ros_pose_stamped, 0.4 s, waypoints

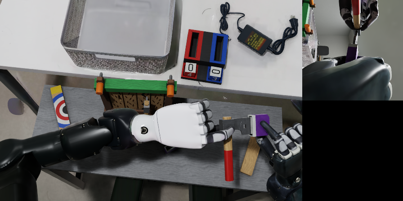R 358 -144 258, 52 80 31, -29 -18 94, 16, tips -29 90 166, -31 131 175, -32 98 117, -51 101 113, -69 103 108. L 337 -83 273, 31 -91 -27, -33 -38 87, 14, tips -12 102 167, -14 138 177, 0 104 118, 20 108 119, 38 109 119. Camera 150 50 875, 36 3 -93, 8 -100 0
right_pose: {position: {x: 0.3576, y: -0.1439, z: 0.2576}, orientation: {x: 0.125, y: 0.575, z: 0.757, w: 0.284}}
right_gripper: {position: 0.0156}
right_thumb: {thumb_x: -0.0290, thumb_y: 0.0895, thumb_z: 0.1658}
right_index: {index_x: -0.0310, index_y: 0.1312, index_z: 0.1750}
right_middle: {middle_x: -0.0325, middle_y: 0.0978, middle_z: 0.1168}
right_ring: {ring_x: -0.0512, ring_y: 0.1005, ring_z: 0.1129}
right_little: {little_x: -0.0688, little_y: 0.1029, little_z: 0.1076}
left_pose: {position: {x: 0.3372, y: -0.0828, z: 0.2734}, orientation: {x: 0.797, y: -0.049, z: 0.229, w: 0.557}}
left_gripper: {position: 0.0143}
left_thumb: {thumb_x: -0.0121, thumb_y: 0.1015, thumb_z: 0.1669}
left_index: {index_x: -0.0139, index_y: 0.1378, index_z: 0.1767}
left_middle: {middle_x: 0.0002, middle_y: 0.1043, middle_z: 0.1176}
left_ring: {ring_x: 0.0198, ring_y: 0.1076, ring_z: 0.1192}
left_little: {little_x: 0.0376, little_y: 0.1094, little_z: 0.1194}

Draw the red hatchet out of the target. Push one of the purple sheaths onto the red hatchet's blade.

right_pose: {position: {x: 0.3542, y: -0.1308, z: 0.2605}, orientation: {x: 0.125, y: 0.576, z: 0.757, w: 0.282}}
right_gripper: {position: 0.0000}
right_index: {index_x: -0.0310, index_y: 0.1311, index_z: 0.1750}
left_pose: {position: {x: 0.3374, y: -0.0828, z: 0.2730}, orientation: {x: 0.797, y: -0.048, z: 0.229, w: 0.557}}
left_gripper: {position: 0.0000}
left_thumb: {thumb_x: -0.0121, thumb_y: 0.1012, thumb_z: 0.1670}
left_index: {index_x: -0.0139, index_y: 0.1379, index_z: 0.1767}
